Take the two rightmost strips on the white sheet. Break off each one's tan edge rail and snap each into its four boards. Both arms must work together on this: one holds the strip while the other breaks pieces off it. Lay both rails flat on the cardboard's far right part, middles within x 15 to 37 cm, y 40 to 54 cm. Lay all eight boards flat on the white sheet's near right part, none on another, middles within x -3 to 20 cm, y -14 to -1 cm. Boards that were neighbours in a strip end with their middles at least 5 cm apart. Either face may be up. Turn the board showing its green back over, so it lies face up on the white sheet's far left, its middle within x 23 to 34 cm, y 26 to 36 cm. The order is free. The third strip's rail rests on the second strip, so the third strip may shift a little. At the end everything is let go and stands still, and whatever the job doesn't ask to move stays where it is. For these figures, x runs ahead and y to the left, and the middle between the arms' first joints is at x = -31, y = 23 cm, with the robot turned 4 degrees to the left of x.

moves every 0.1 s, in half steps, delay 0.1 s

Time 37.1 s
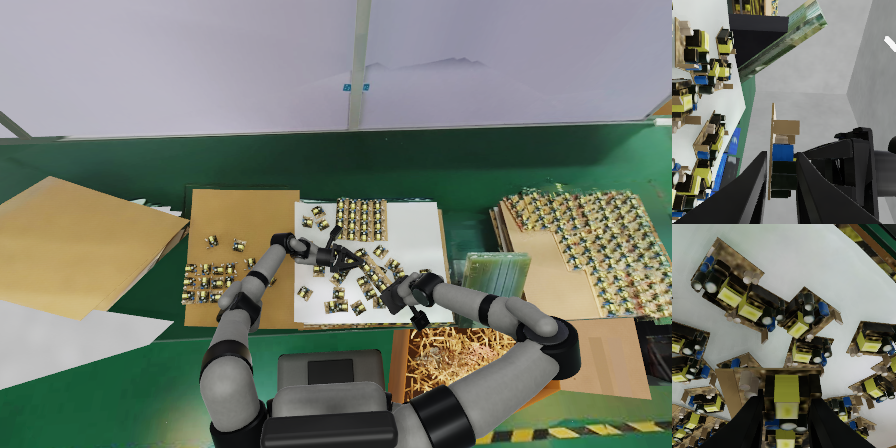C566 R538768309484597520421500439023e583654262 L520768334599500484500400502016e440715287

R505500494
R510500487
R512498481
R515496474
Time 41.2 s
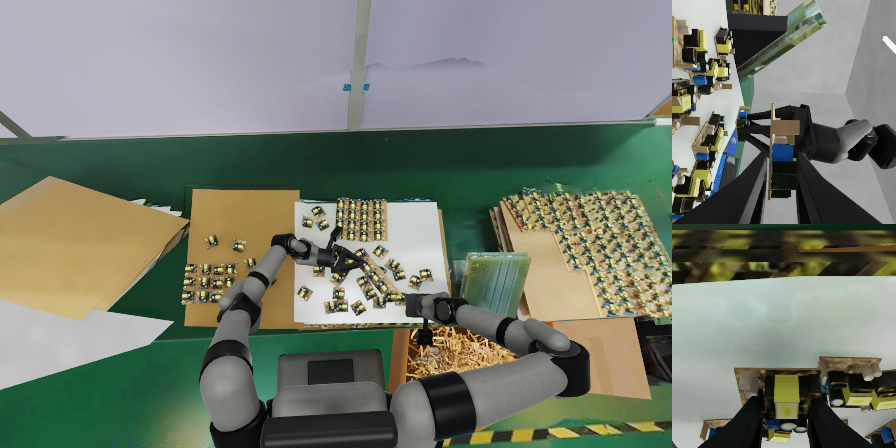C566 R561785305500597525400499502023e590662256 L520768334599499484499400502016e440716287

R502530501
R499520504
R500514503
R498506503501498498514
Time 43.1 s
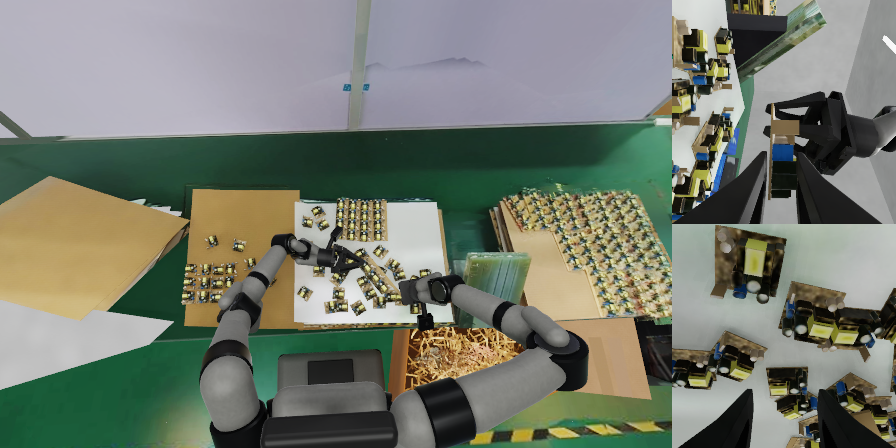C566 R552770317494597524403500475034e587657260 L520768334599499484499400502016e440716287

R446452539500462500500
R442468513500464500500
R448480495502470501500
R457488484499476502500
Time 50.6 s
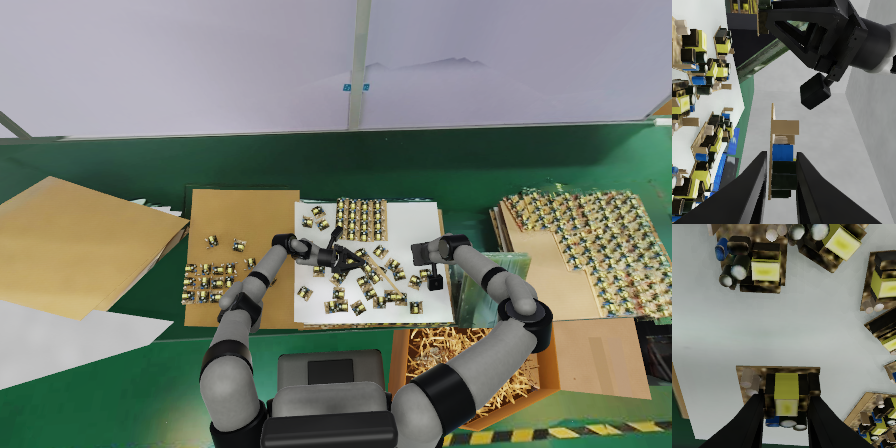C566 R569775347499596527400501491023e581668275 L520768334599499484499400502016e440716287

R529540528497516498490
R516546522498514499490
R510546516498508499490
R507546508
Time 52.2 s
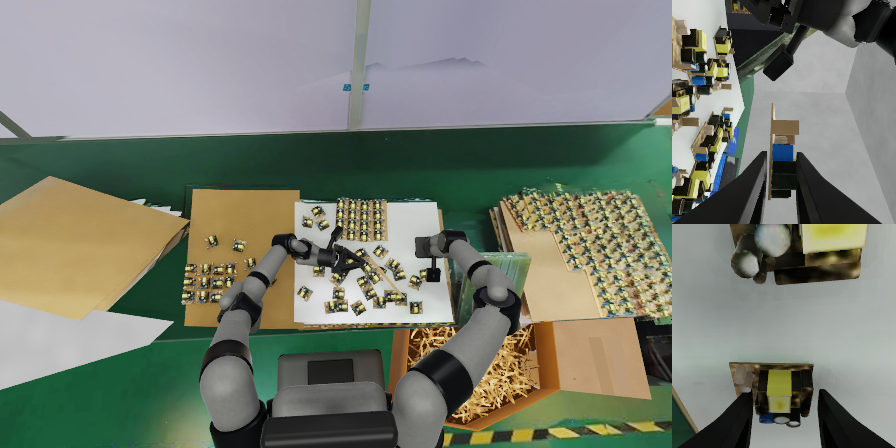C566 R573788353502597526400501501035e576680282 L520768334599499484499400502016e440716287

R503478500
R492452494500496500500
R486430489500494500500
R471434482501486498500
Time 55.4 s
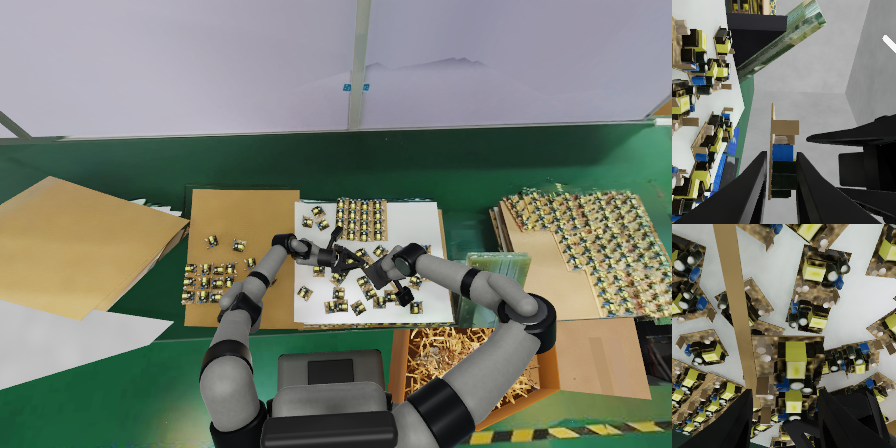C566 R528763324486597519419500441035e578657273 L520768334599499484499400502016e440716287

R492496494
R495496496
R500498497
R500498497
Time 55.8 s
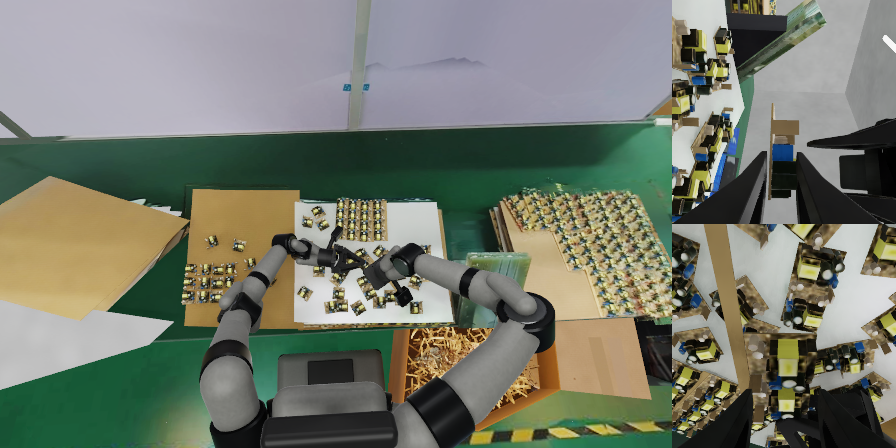C566 R527763324486597519420500440035e578657273 L520768334599499484499400502016e440716287

R500498497
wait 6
R500508497
R501516496500502500500
R501526496
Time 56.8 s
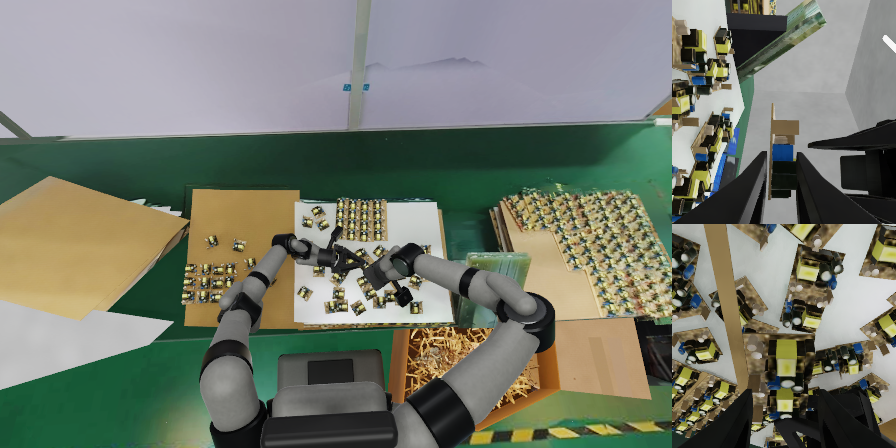C566 R527763324486597518420500439035e577657273 L520768334599499484499400502016e440716287

R501532498
R503530500
R508524503
R512518504
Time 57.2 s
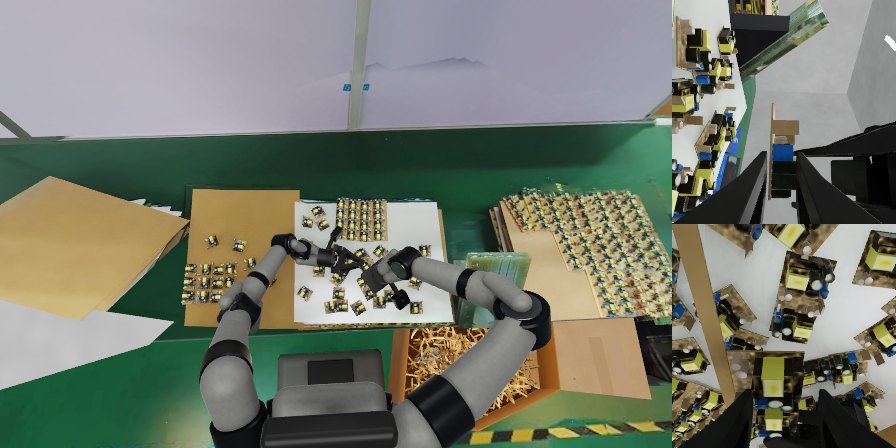C566 R525767323484597518421498439035e577659274 L519769334599500484500400502015e440716287

R515516504 L503496500
R515514504502504497465 L506494499
R515514504502504497465 L506494499
R508512496500502500479 L506494499
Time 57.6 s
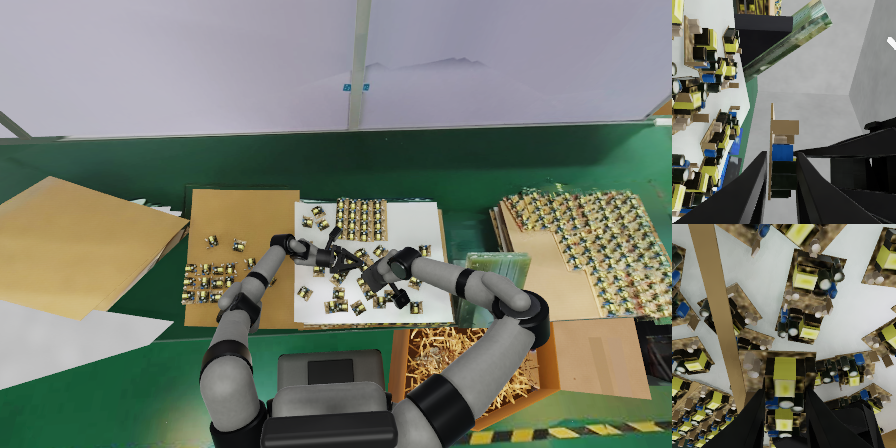C566 R525767323484597519421499439003e577659275 L519769334599501484501400502016e439716286

R516512502 L504492498
R518510504 L504492498
R516510502 L504494498
R516510502 L504494498
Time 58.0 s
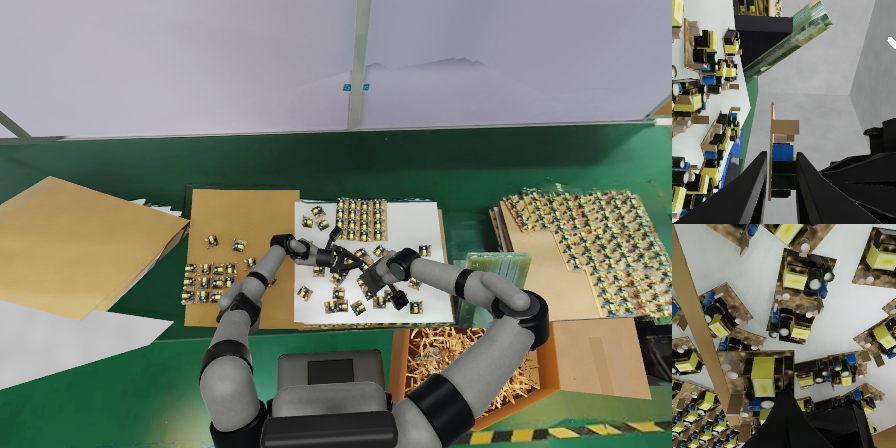C566 R524767323484597519421499438000e577659275 L519769334599501484501400502015e439716286

R521510496 L504494498
R525510491 L504494498
R531506483 L503494500
R533504478 L502494501
R531492476 L498496503
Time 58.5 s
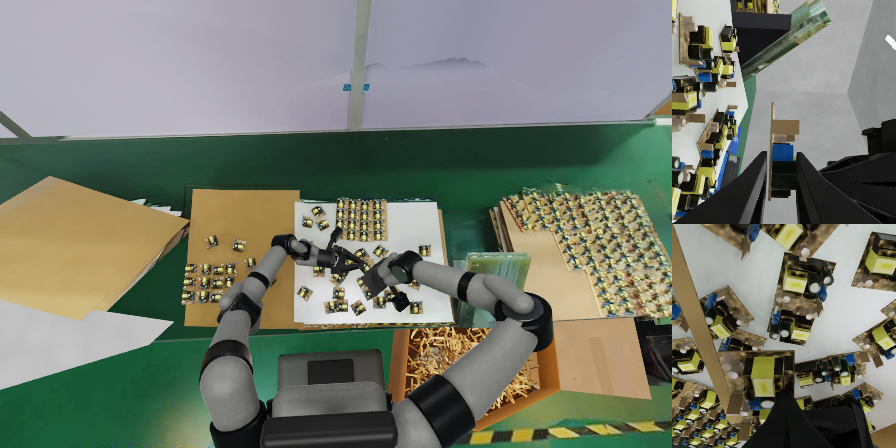C566 R526766322483596521421500438000e579658273 L521768333599499483500400502016e440716286

R530482475495504496500 L493502505
R524482479495504496500 L491508505
R516482490 L492512504501498506490
R507486498 L493518499499500507490
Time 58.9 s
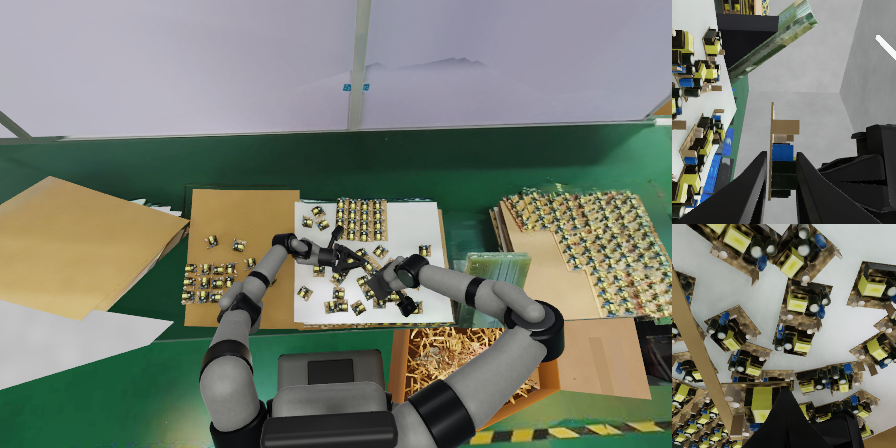C566 R529764317486597519421500439000e580655269 L521766334599496484496400502016e440716287

R506488502 L494518498501500506490
R507494501 L494514498
R504496501 L497508498
R506500502 L501506498
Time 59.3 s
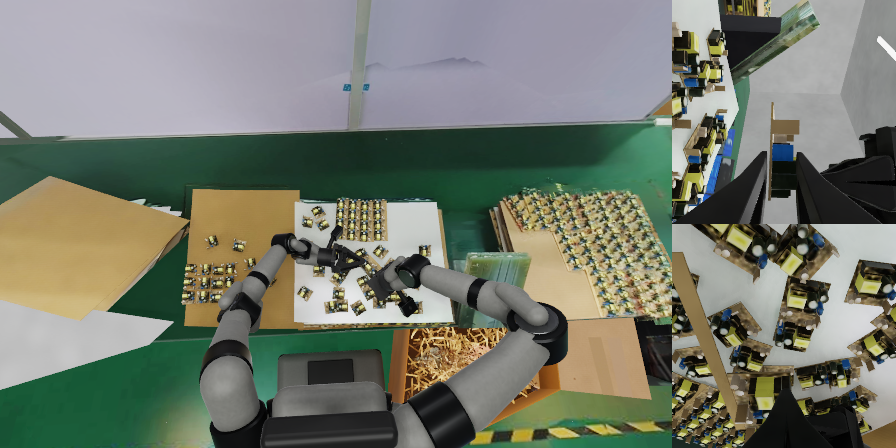C566 R529762317486597519421500439000e580654268 L521767334599497484498400503015e440716287

R504500501 L498504499
R504500501 L498504499
R504500501
hold
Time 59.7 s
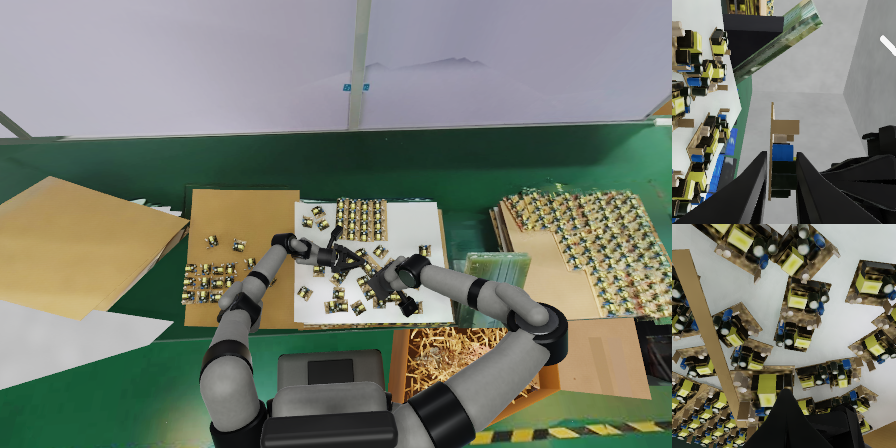C566 R530762317486597519420500440000e580654268 L520767334599498484498400502015e440716287

hold
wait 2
R499500507500500500536
R496500515500498500536
R494502521500496497528
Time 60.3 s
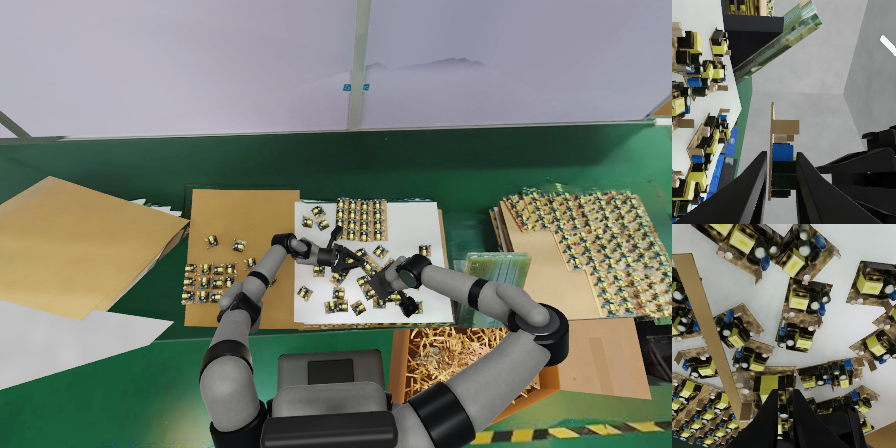C566 R530762318486597519420501440017e580654268 L520767334599498484498400502015e440716287

R489502527500494497508
R486510522500492497500
R488516519500494497500
R490524513
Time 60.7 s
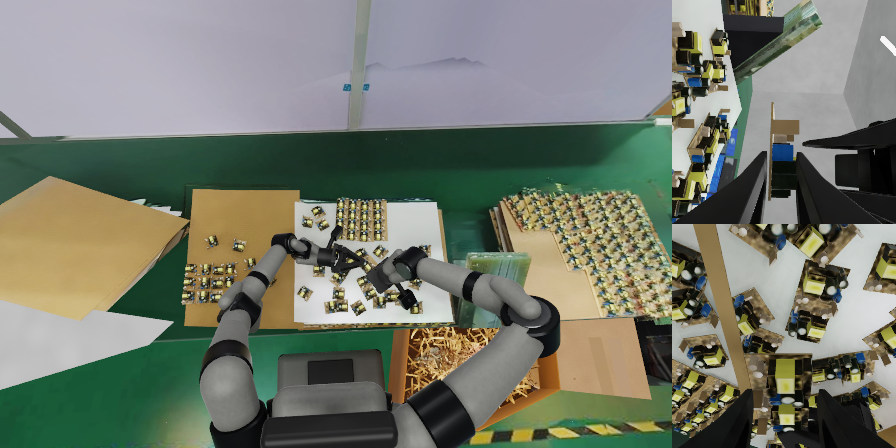C566 R529763323488597519421503438034e578656272 L520767334599498484498400502015e440716287

R493530509
R495528506
R495522506
R496512505
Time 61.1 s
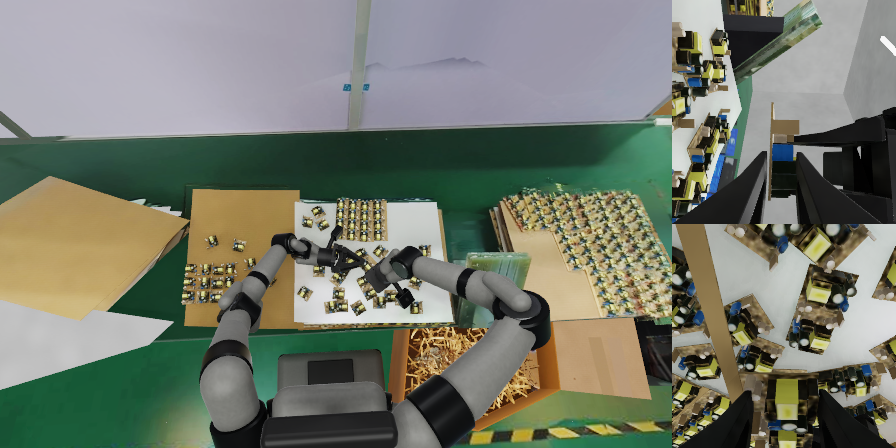C566 R529768324488598518422503437034e577659275 L520767334599498484498400502015e440716287

R496508505
R496504505502498501465
R496504505502498501465
R498504503500498500475
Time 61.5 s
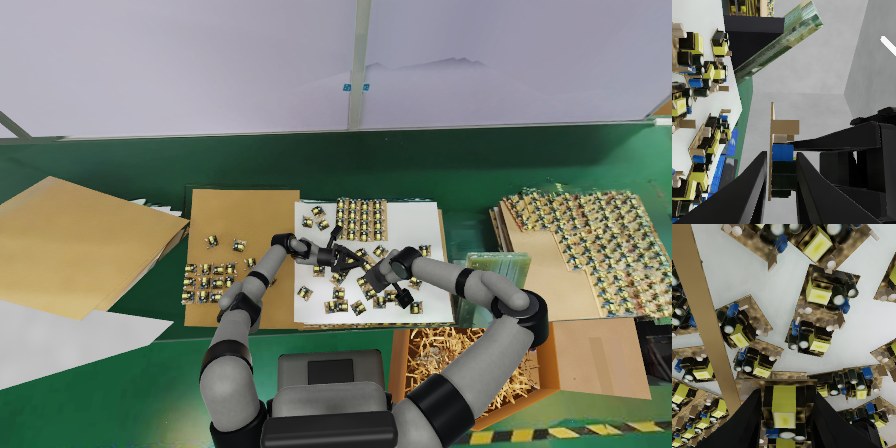C566 R528769324488598518422502437025e577660275 L520767334599498484499400502015e440716287

R499504504501498498475
R500502503501500498475
R505500497
R509500489
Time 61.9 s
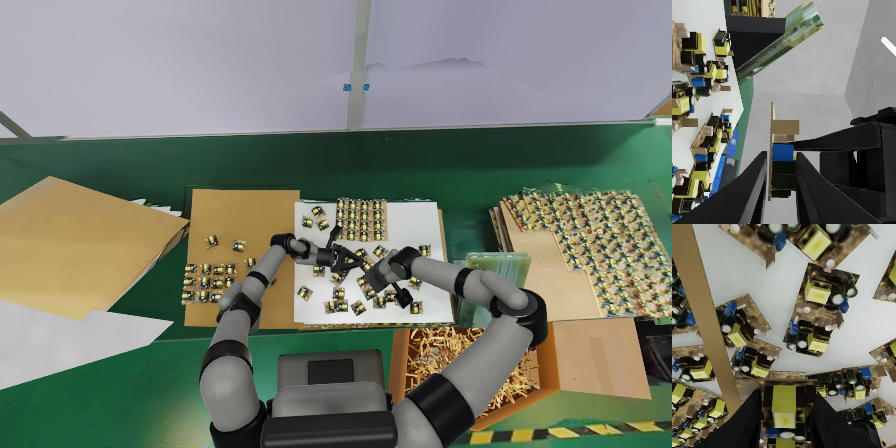C566 R528769324488598518423502437025e577660275 L520768335599499484499400502015e439716287

R512496484
R519494476
R517480472
R511468473
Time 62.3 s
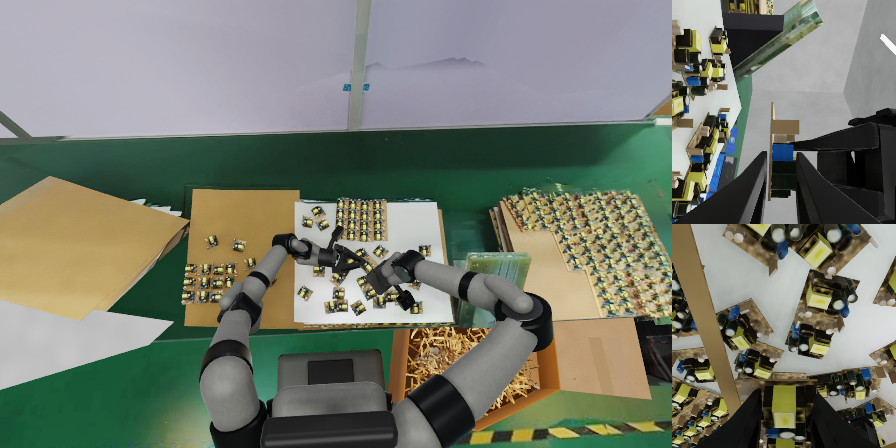C566 R530768322487597520422503437025e578659273 L521767334599498483498400502015e440716287

R506464487 L496502502
R505470494
R502482494
R498488493
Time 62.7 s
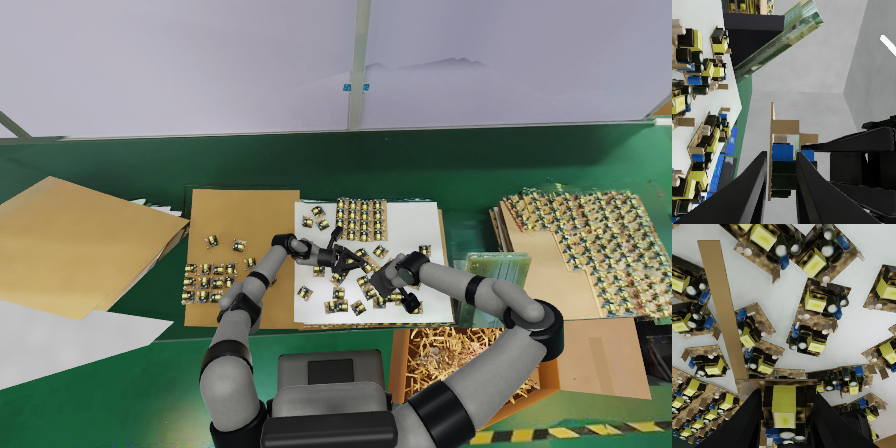C566 R531763320488597520423504437023e580655269 L521767334599498484498400502015e440716286

R498492493499500502478
R498494493499500502478
R499496494499500502478
R497496495
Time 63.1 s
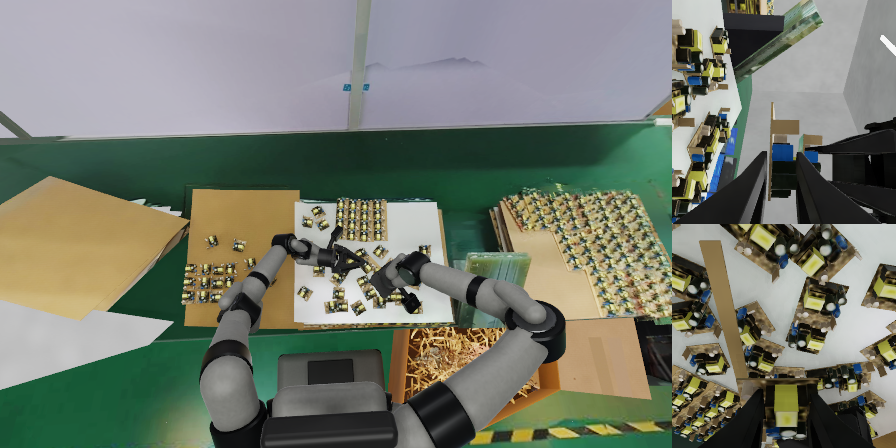C566 R531763319488597520422503437023e580654269 L521767334599498484498400502015e440716286

R497496495
R498496496
hold
hold
hold
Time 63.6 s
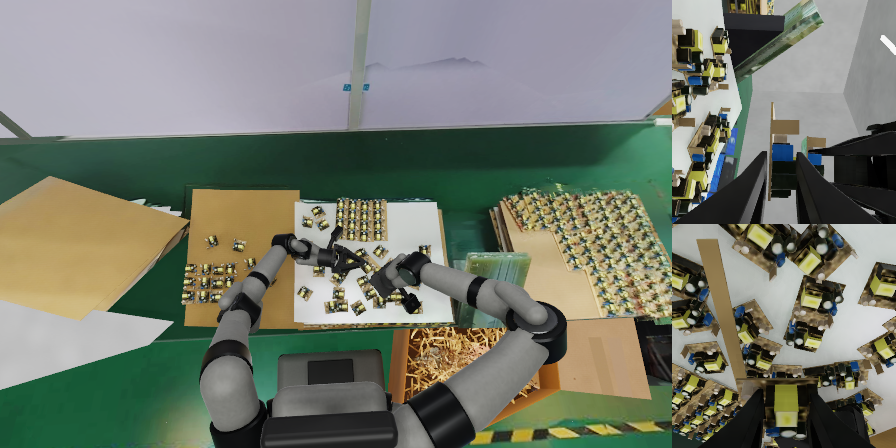C566 R531762319488597520422503437023e580654268 L521768334599498484499400502015e440716286

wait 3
R509500507500504500490
R519500515500506500490
R545504527500516500490
R567506538500524500490
R555504530500520500490
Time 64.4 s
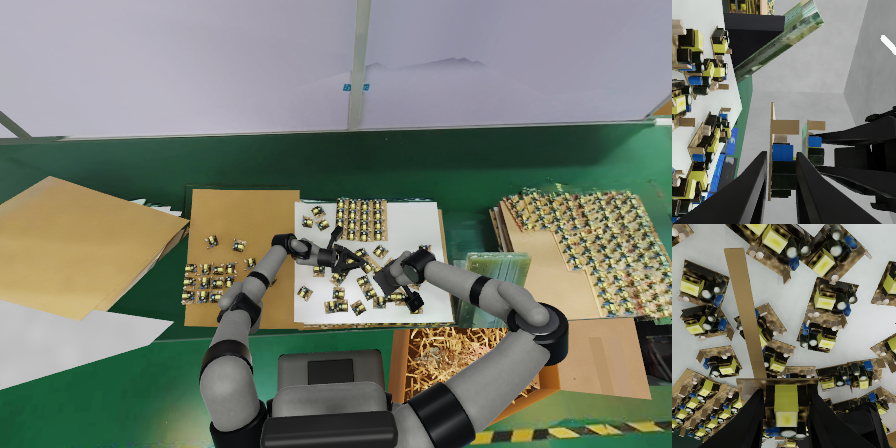C566 R538762323489597520417502444023e581654267 L521768334599498484499400502015e440716286

R552516502500520500490
R555524488502524501490
R571528484502528501490
R573534471498526499490
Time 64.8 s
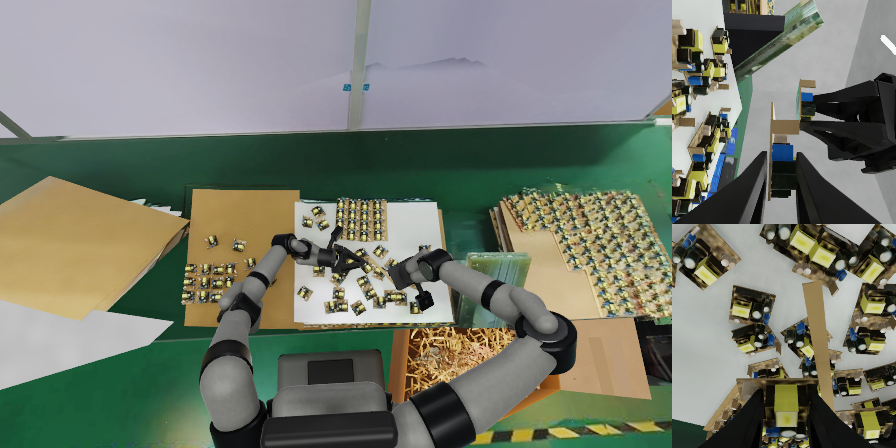C566 R546764323490597522411501455023e583655264 L521768334599498484499400502015e440716286

R568532469501524498490
R570532469502524497490
R550524476500518497490
R545524475500516497490
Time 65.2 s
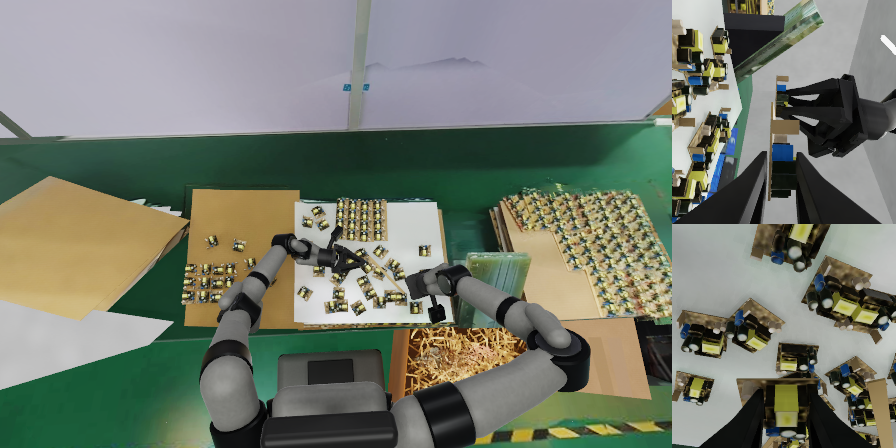C566 R560770316493597522404500471023e588656257 L521768334599498484499400502015e440716286

R554528474501520498490
R570530466501524498490
R553528468500518497490
R553524475500518497490
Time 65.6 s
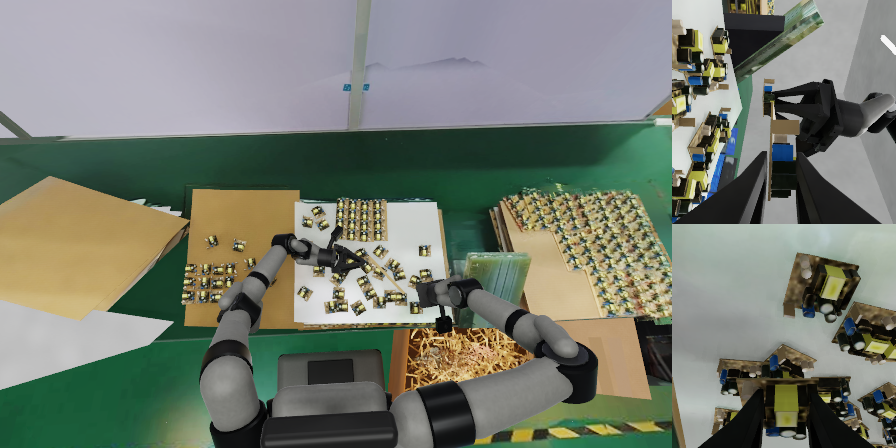C566 R569774310495597523402500483023e590656253 L521768334599498484499400502015e440716286

R557526473501520498490
R570530466501524498490
R565538462498524499490
R552542467498522499490
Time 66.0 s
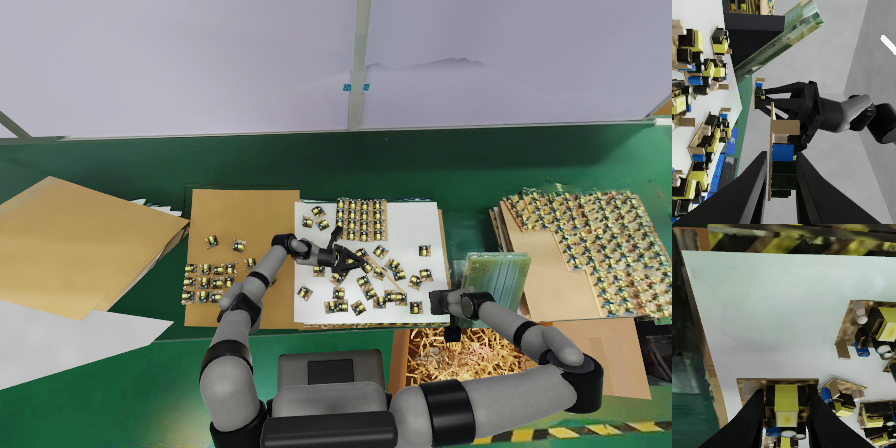C566 R578778306498597525400500495023e591658250 L521768334599498484499400502015e440716286

R533542480500512500490
R524542483
R513538490
R501532498
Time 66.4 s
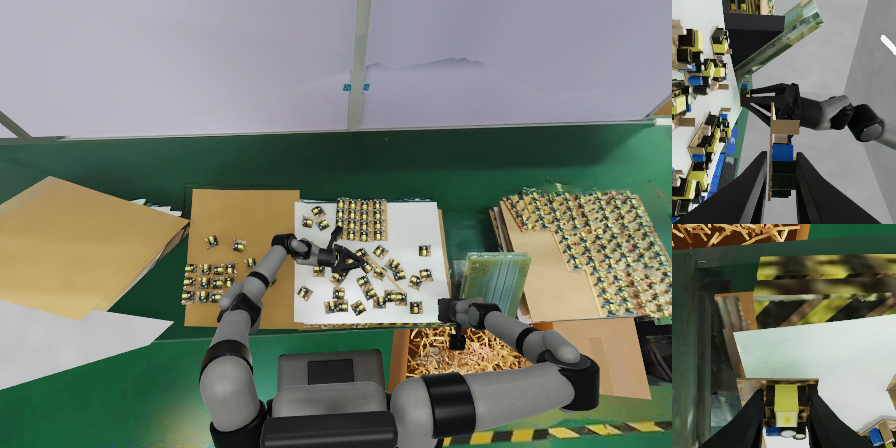C566 R584785302500597525400499504023e592661251 L521768334599498484499400502015e440716286

R499522502
R502516501
R502510501500498497514
R500506503501498498514
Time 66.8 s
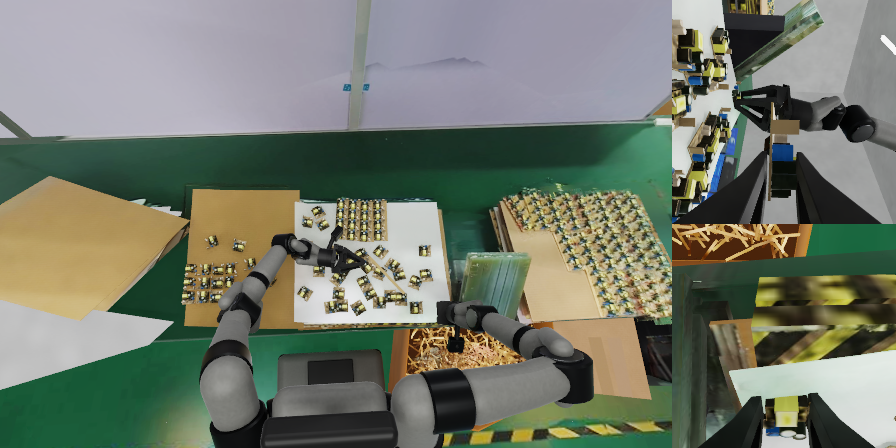C566 R584789301500597524400499503023e592663253 L521768334599498484499400502015e440716286

R502504504501498498512
R503504502
R503504502
R503504502
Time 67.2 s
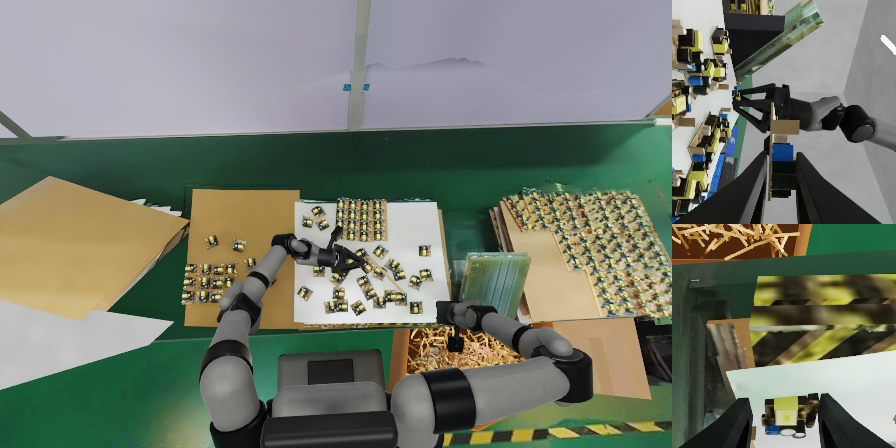C566 R584789301500597524400499503034e592663253 L521768334599498484499400502015e440716286

R502504501
R502492501
R502482501
R493456509500498500500
R484434518501496498500
R467442532501490498500
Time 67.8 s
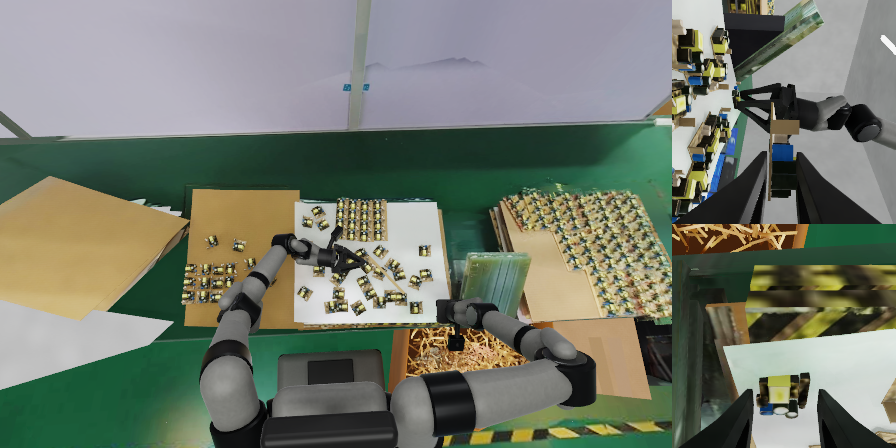C566 R581782303498597524400498500034e592661252 L521768334599498484499400502016e440716286

R457462542500484497500
R447474545500482497500
R437476547501480498500
R439474551501480498500
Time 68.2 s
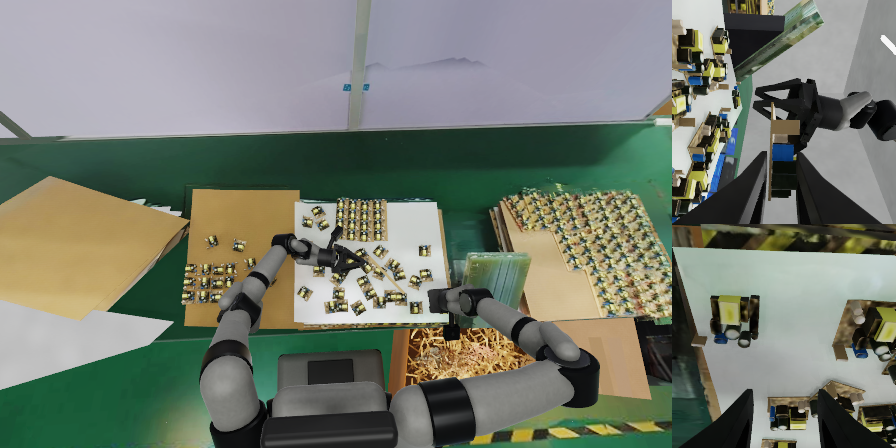C566 R574777309497597523400499491034e590658253 L521768334599498484499400502016e440716286

R442476548500480497500
R464484530500488497500
R468484531502490497500
R462480536500486497500
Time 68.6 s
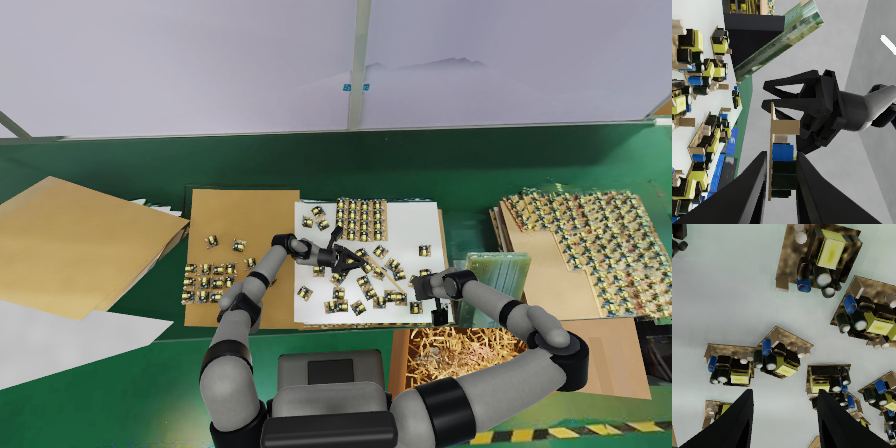C566 R564773318495597523402500479034e587658260 L521768334599498484499400502016e440716286

R445478544500482497500
R463480537503488500500
R467484530501490498500
R464484533498486496500
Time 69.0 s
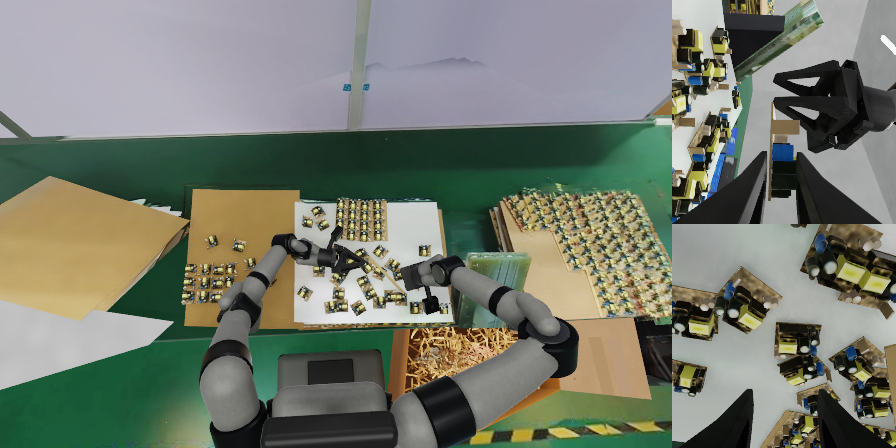C566 R555770324493597523405501469034e584658265 L521768334599498484499400502016e440716286

R444478545500482497500
R459478536503488500500
R465482528500488500500
R459484529497484498500
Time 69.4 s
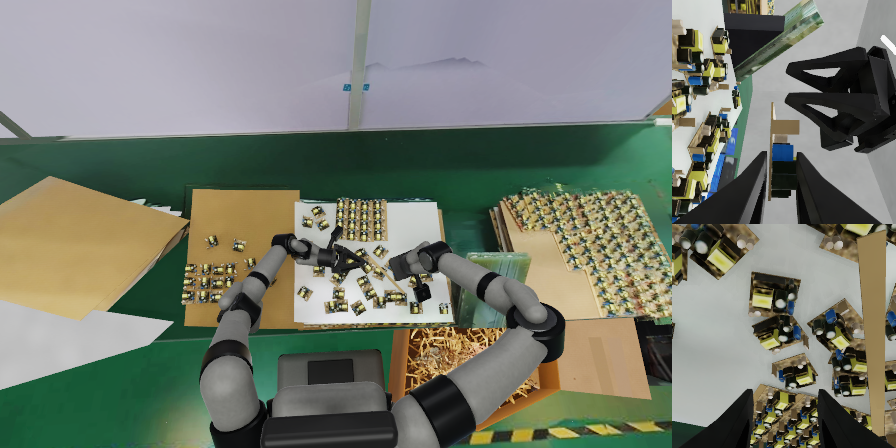C566 R547766331492597522408501461034e581659271 L521768334599498484499400502016e440716286

R439478541498480499500
R423478523502476501500
R433486501501478498500
R443490488498480499500
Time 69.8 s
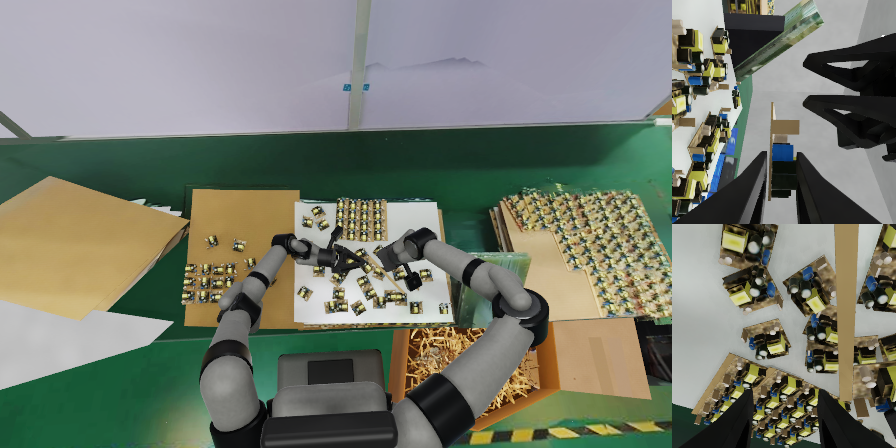C566 R535763337489597521414502448034e576659276 L521768334599498484499400502016e440716286

R461494492498486499500
R471496488501490498500
R476498481500492500500
R475498480500492500500
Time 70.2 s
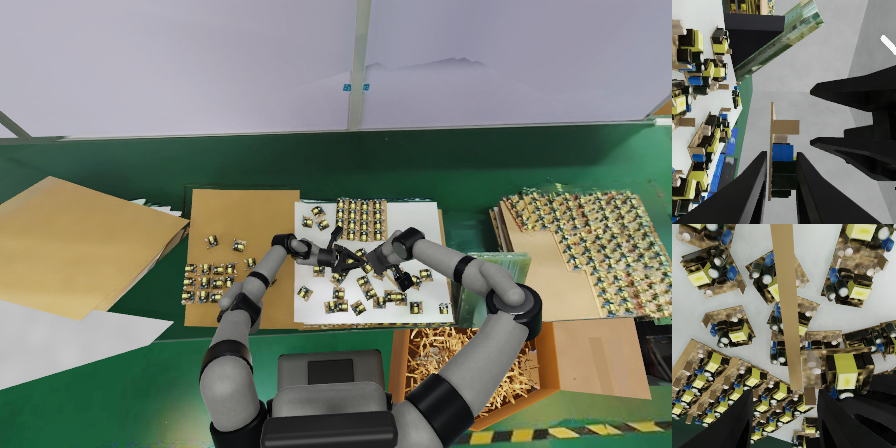C566 R529763334488597519418501442034e574659278 L521768334599498484499400502016e440716286

R484498488502494497500
R485498490502494497500
R491498495
R495498496
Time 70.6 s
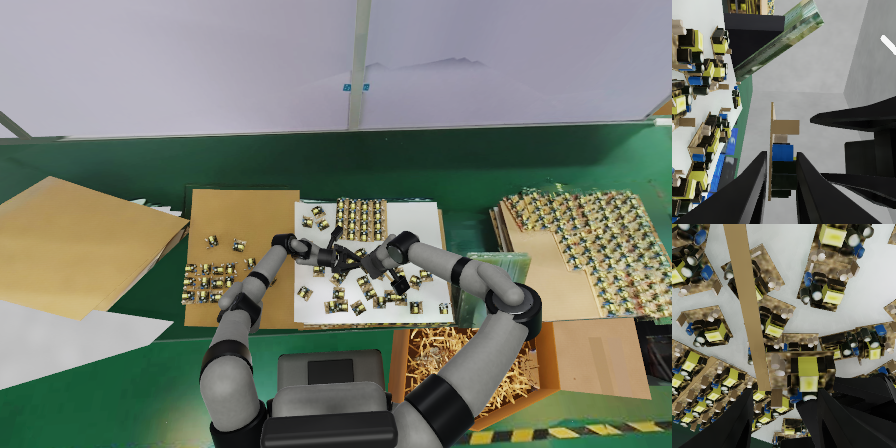C566 R525763332487597518421501439034e574659278 L521768334599498484499400502016e440716286

R494498495501496498500
R489498494
R491498493
R491498493501496498500
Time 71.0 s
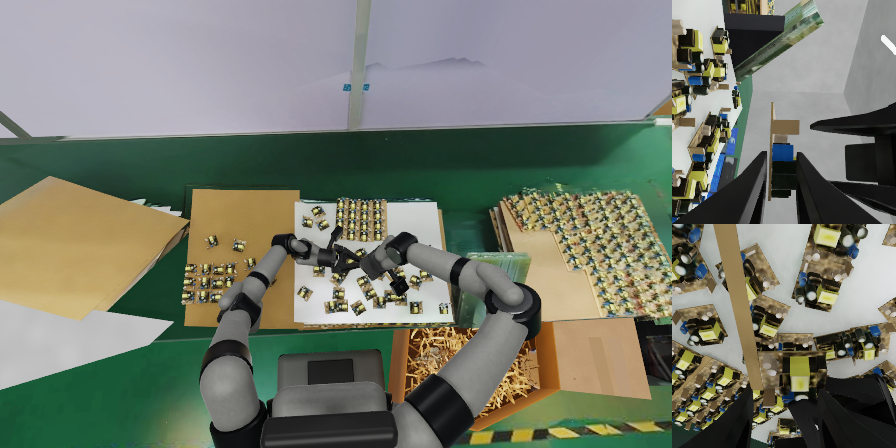C566 R524763331487597518422501438034e574658278 L521768334599498484499400502016e440716286

R494498495
R494498498
R497498498
hold
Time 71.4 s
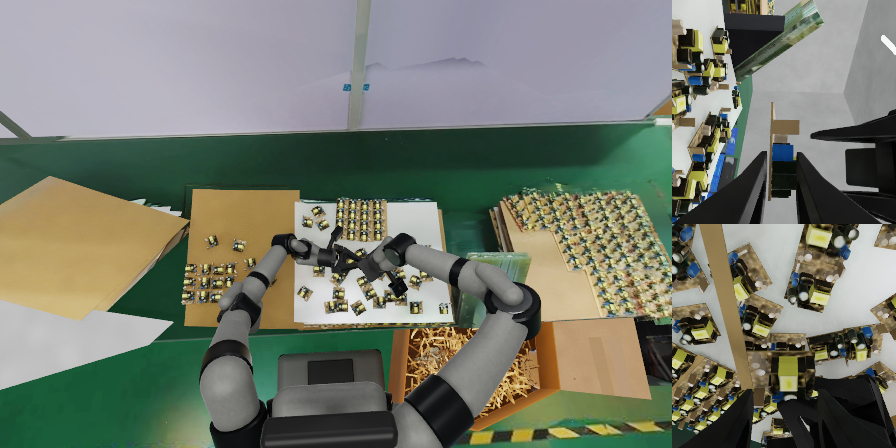C566 R523763330487597518422501437034e574658278 L521768334599498484499400502016e440716286

hold
hold
hold
hold
hold
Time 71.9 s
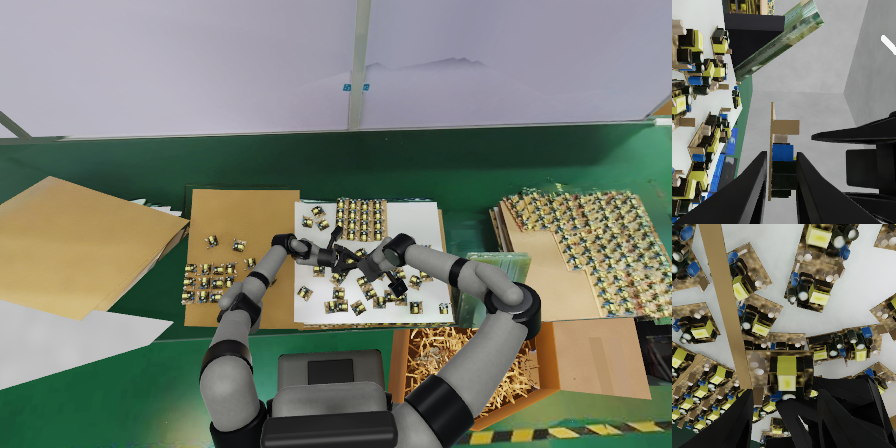C566 R523762330487597519423502437034e574658278 L521768334599498484499400502016e440716286

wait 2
R499508502
R498516503498498499500
R496526502
R499534502
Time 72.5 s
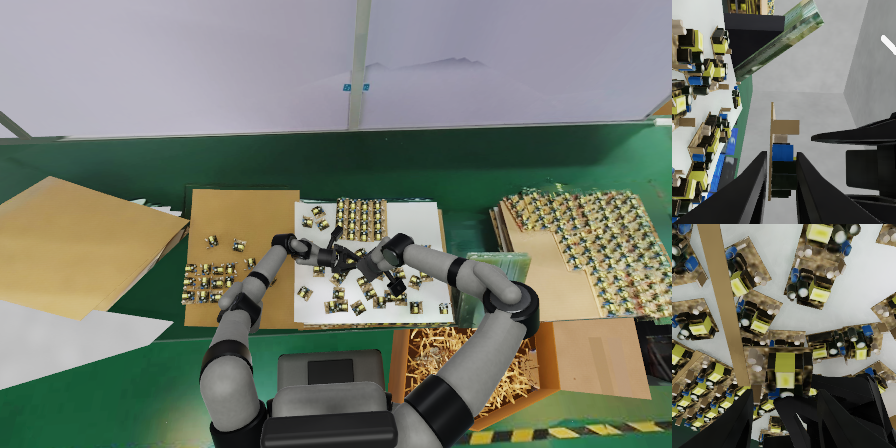C566 R522763330488597519423503436034e573659279 L521768334599498484499400502016e440716286

R500530500
R503524500
R504516501
R504512501
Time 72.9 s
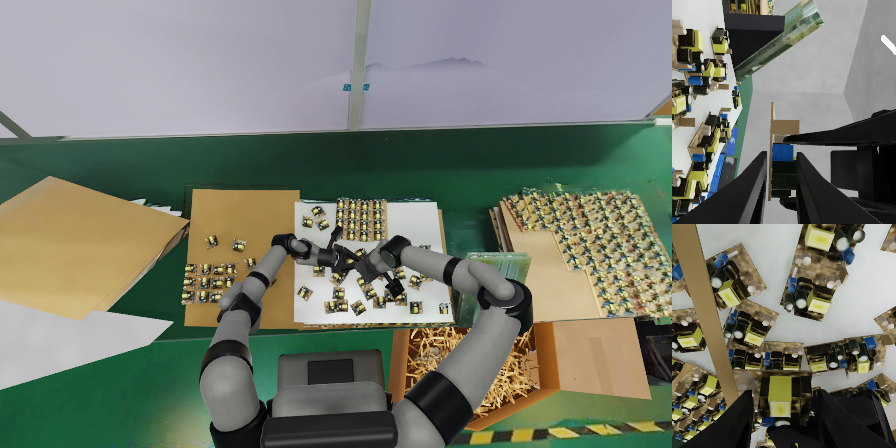C566 R522768330487598518423502436034e572662280 L521768334599498484499400502016e440716286

R506508502501500498465
R506506502501500498465
R501504498499500502477
R501504498497500500478
